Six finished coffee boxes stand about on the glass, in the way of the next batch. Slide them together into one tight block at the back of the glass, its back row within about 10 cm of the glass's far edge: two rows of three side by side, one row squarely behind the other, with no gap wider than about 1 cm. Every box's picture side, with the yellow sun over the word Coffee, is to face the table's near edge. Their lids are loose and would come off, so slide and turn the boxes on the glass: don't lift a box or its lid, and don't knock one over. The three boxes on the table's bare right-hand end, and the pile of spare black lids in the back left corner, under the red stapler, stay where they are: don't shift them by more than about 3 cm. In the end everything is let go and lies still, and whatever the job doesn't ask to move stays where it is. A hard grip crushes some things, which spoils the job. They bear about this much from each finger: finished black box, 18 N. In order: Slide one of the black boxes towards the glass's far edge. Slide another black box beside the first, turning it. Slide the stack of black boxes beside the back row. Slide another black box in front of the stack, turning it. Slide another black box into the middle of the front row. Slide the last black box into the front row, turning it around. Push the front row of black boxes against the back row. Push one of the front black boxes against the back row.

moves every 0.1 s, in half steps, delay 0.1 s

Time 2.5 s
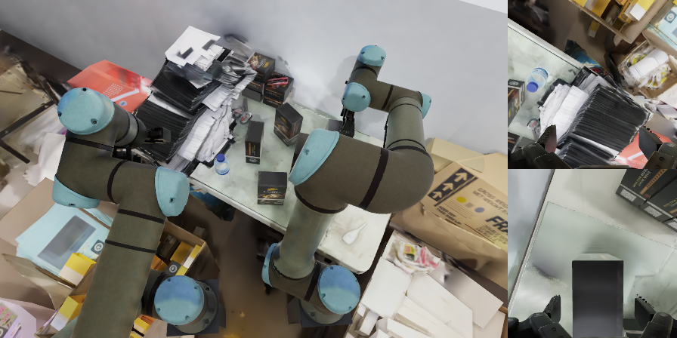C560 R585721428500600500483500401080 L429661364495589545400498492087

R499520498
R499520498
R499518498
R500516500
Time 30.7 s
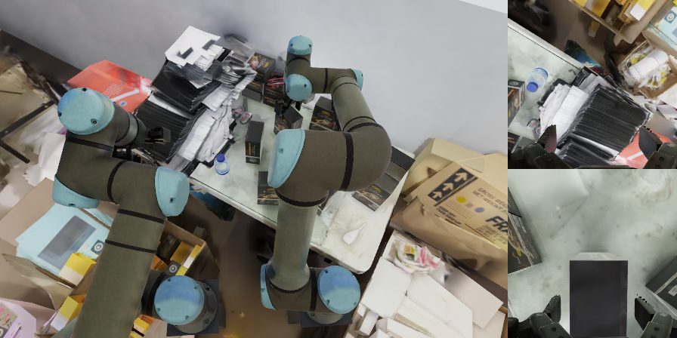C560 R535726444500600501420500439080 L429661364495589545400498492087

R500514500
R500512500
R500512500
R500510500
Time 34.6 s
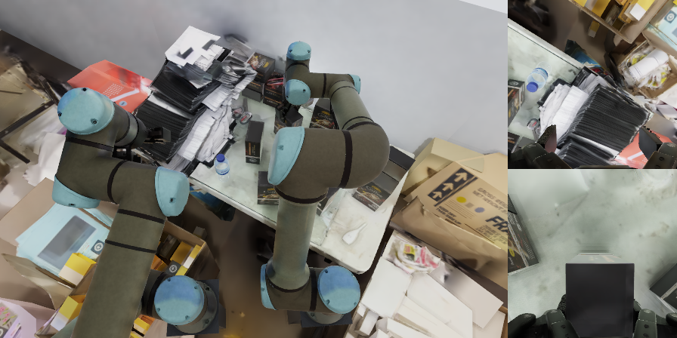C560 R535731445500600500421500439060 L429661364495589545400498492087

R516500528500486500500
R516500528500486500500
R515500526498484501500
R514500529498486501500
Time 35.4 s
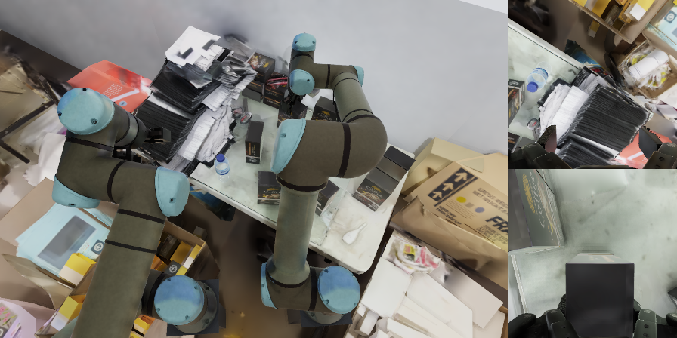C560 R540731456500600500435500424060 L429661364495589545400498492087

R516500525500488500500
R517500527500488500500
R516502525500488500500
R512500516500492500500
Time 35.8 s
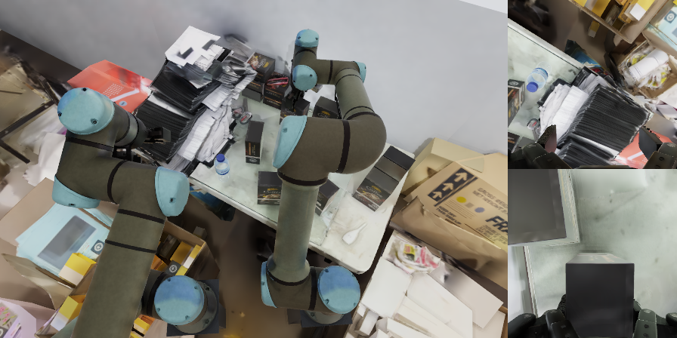C560 R543731460500600500440500420060 L429661364495589545400498492087

R510500513498494501500
R513500514498494501500
R514502515500492500500
R513502514500494500500
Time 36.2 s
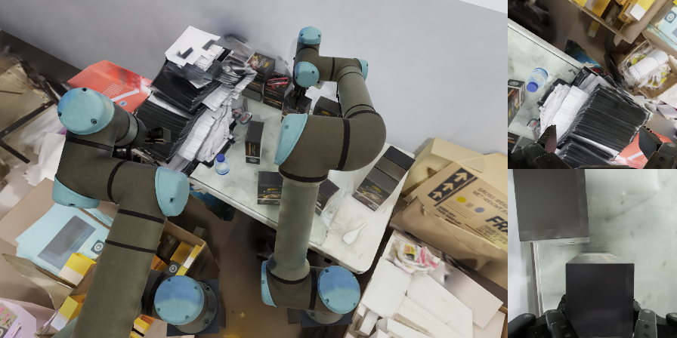C560 R545731463500600500445500416060 L429661364495589545400498492087

R512500512
R514500511500496500500
R512500507
R512502507
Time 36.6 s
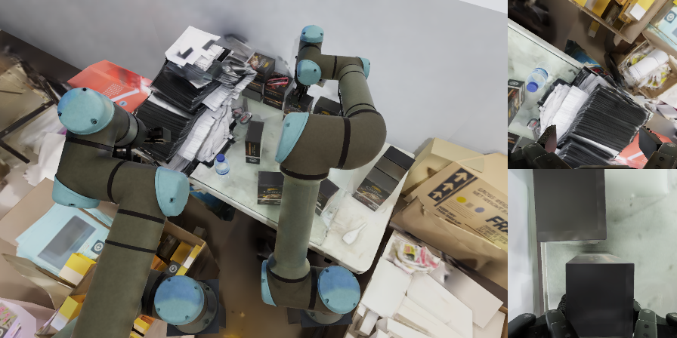C560 R547731465500600500448500415060 L429661364495589545400498492087

R512500507500498500500
R512500506
R511500504
R509502505500498500500
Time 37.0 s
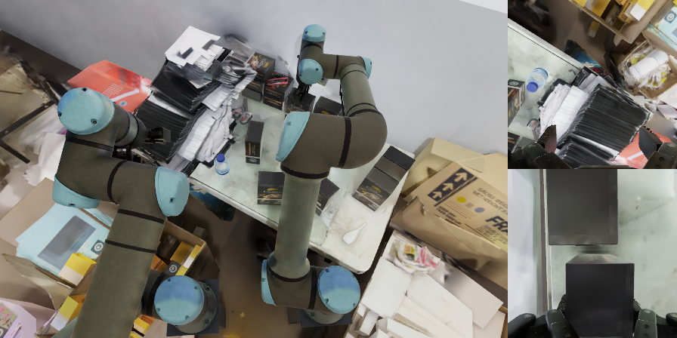C560 R549731467500600500449500414060 L429661364495589545400498492087

R508502503
R506500504
R507500501
R507500501
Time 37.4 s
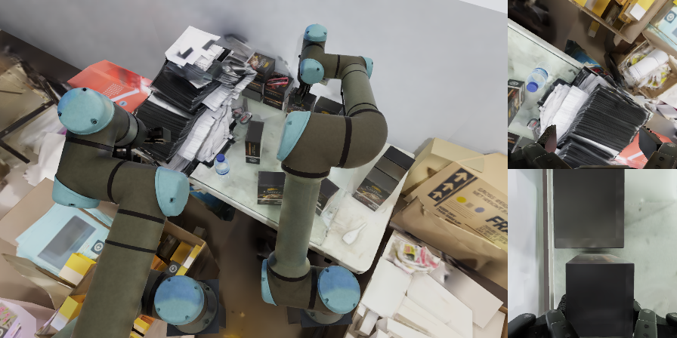C560 R550731467500600500450500413060 L429661364495589545400498492087

R507502501
R507502501
R507500501498498501500
R506500499
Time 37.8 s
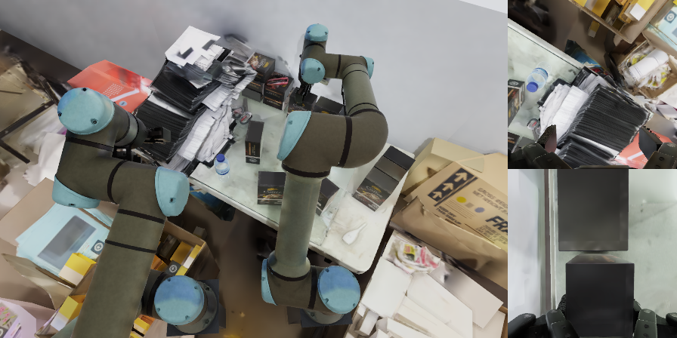C560 R551731468500600500450500413060 L429661364495589545400498492087

R507500501
R507502501
R507502501
R506500499
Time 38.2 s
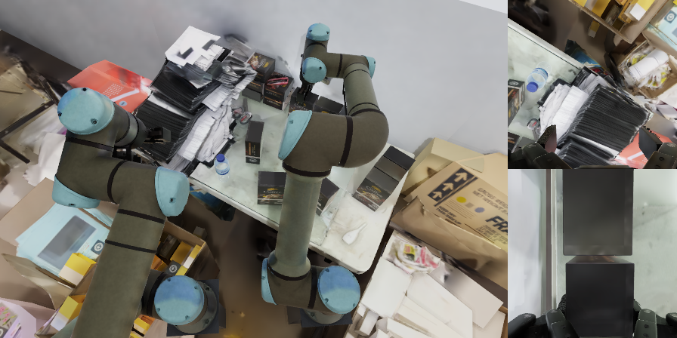C560 R552731468500600500451500413060 L429661364495589545400498492087

R506500499
R504500500
hold
hold
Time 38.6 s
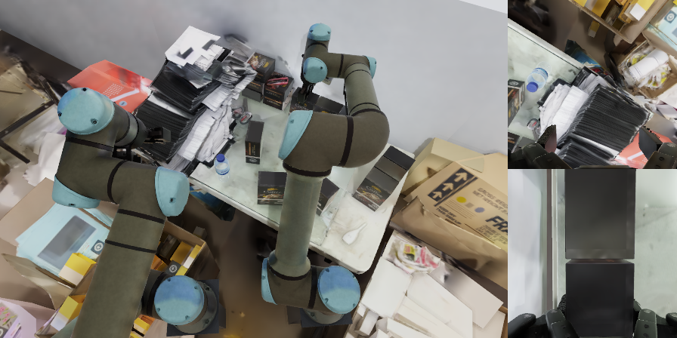C560 R553731468500600500451500413060 L429661364495589545400498492087

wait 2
R500500500500498500520
R500498500500498500520
R500492500500500500519
R500484500500500500507
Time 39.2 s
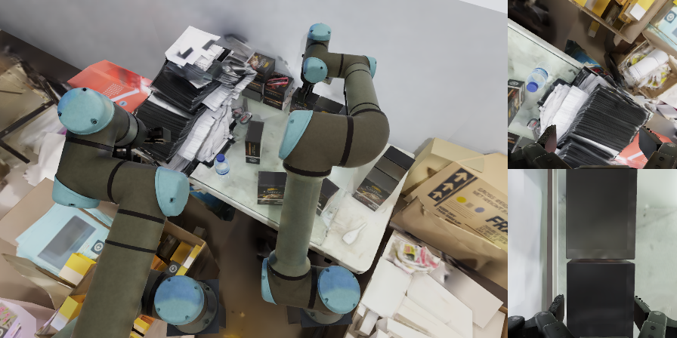C560 R553731468499600500451499413077 L429661364495589545400498492087

R500464500
R500446500
R501430502
R501426502
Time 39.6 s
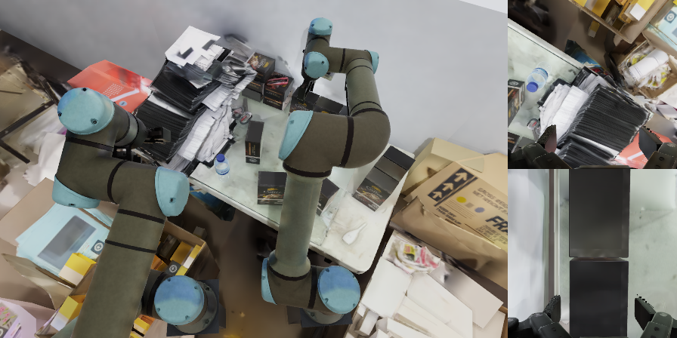C560 R553726468499600499451499413080 L429661364495589545400498492087

R500450500
R500474500
R499496498
hold
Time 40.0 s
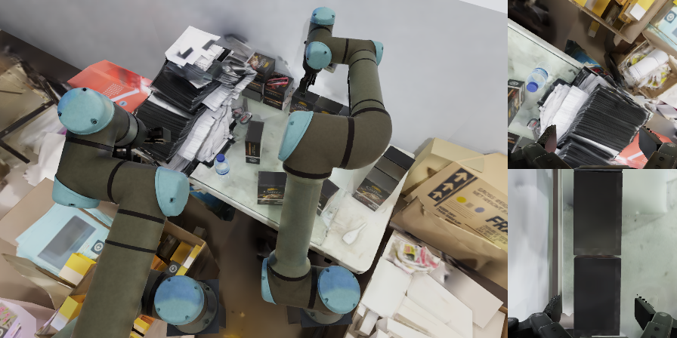C560 R553717468499600499451499413080 L429661364495589545400498492087

hold
R500496500
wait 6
R497500499500502500500
R490500494500506500500
R479500488500512500500
R465498481500518500500
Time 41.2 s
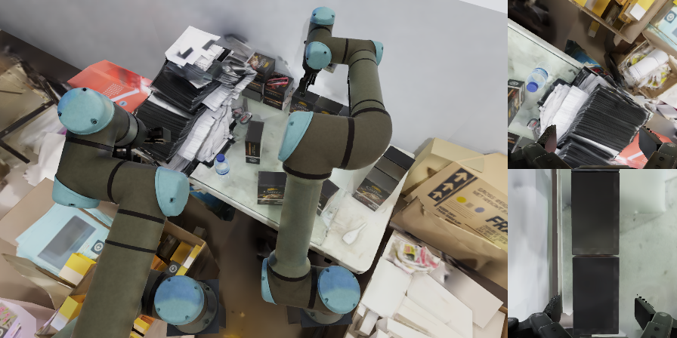C560 R552717467499600500449500414080 L429661364495589545400498492087

R456498477500524500500
R446498470500530500500
R441498464499534498500
R434498458499538498500
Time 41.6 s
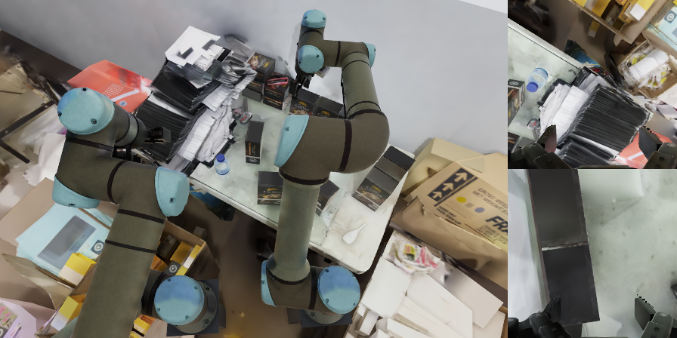C560 R544717463499600500436499423080 L429661364495589545400498492087

R430500451500540500500
R426500447500542500500
R426500442500544500500
R425500440500546500500
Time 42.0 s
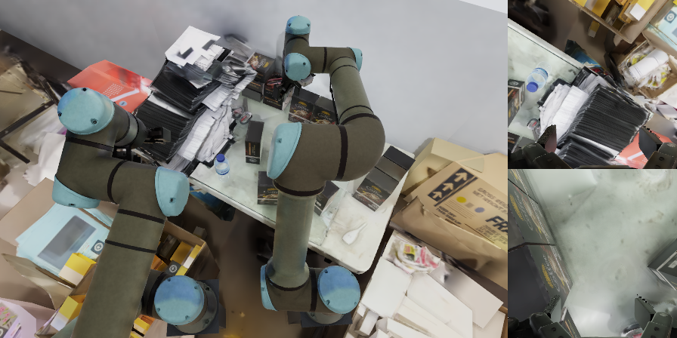C560 R531717454500600500419499442080 L429661364495589545400498492087

R428502437500548500500
R429504434500548500500
R432506432500546500500
R437506433500544500500
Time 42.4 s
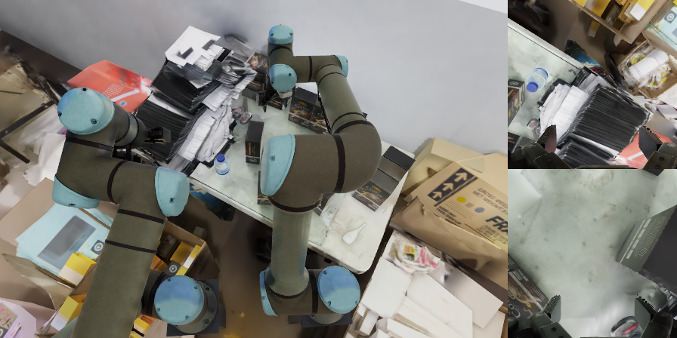C560 R518717442500600500405499469080 L429661364495589545400498492087

R442504434500542500500
R448504438500540500500
R455506442500536500500
R460506448499532498500
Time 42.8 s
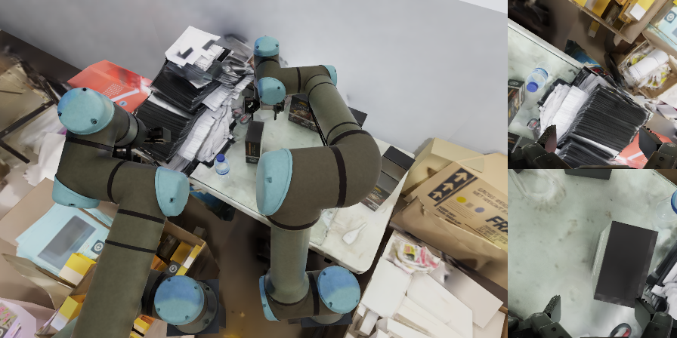C560 R508718430499600500400499495080 L429661364495589545400498492087

R467506454499528498500
R473504462500522500500
R482504471500516500500
R488502484500510500500
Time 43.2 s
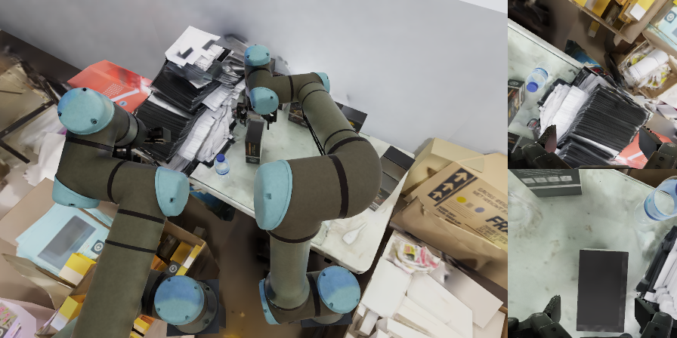C560 R503719423500600500401500511080 L429661364495589545400498492087

R495502494
hold
hold
hold
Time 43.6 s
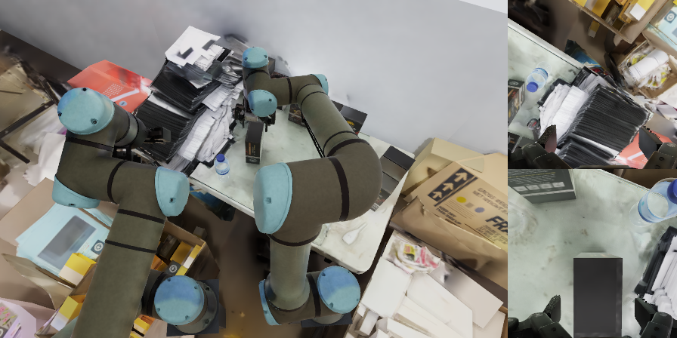C560 R501719421500600500401500515080 L429661364495589545400498492087

hold
R499510498
R497518499
R497520499
R500520500
R500520500
R500522500
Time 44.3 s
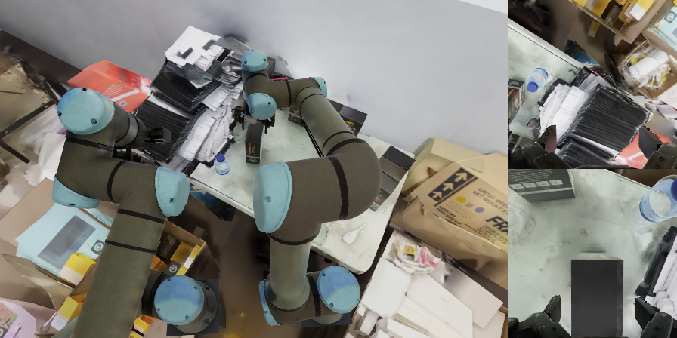C560 R501722421500600500401500515080 L429661364495589545400498492087

R500520500
R500518500
R500516500
R500516500
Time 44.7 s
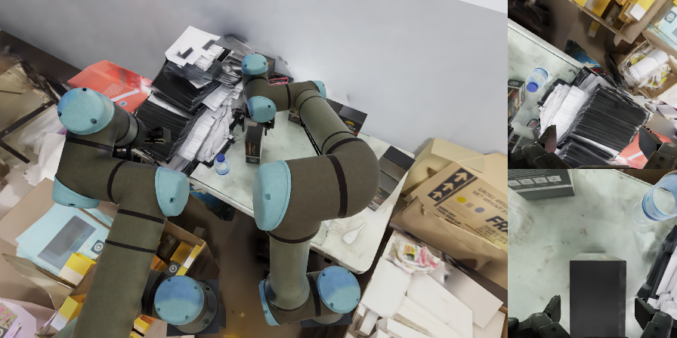C560 R501725421500600500401500515080 L429661364495589545400498492087

R500514500
R500512500
R500512500
R500512500
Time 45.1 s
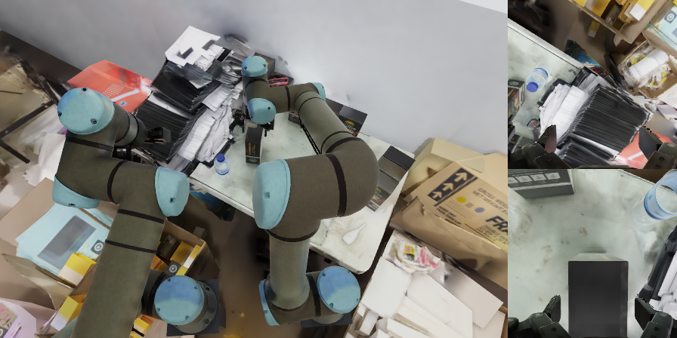C560 R501727421500600500401500515080 L429661364495589545400498492087

R500512500
R500510500
R502508499
R500508500
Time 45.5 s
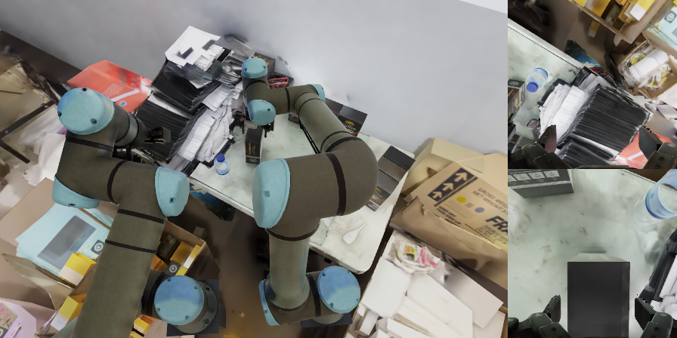C560 R501728421500600500401500515080 L429661364495589545400498492087

R500508500
R500510500
R502510499
R500510500
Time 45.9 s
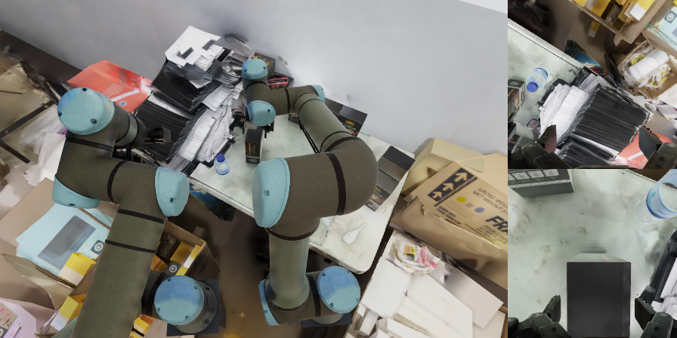C560 R501729421500600500401500515080 L429661364495589545400498492087

R500508500
R500508500
R500508500
R500508500
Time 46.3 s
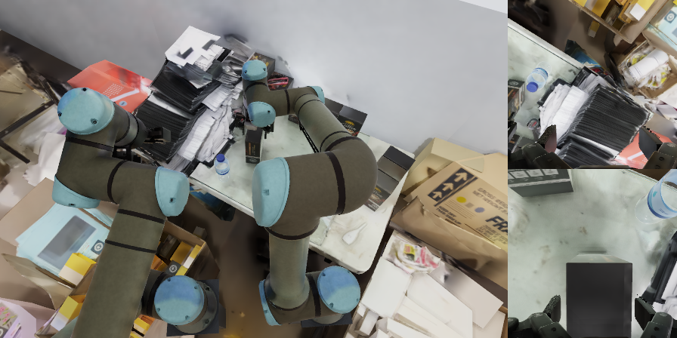C560 R501730421500600500401500515080 L429661364495589545400498492087

R500506500
R502504499
hold
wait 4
R500500500500500500480
